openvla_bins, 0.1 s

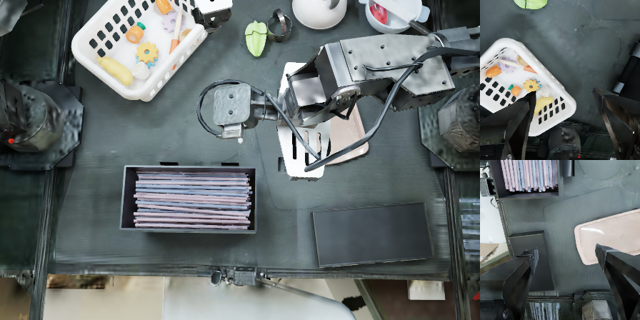R 72 -23 577, -12 27 96, 2 -96 27, 61. L -54 -243 623, 3 20 98, 26 94 -20, 62. Camera 838, -3 -21 -98

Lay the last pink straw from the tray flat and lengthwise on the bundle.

128 128 128 128 128 128 255 128 128 128 128 128 128 253
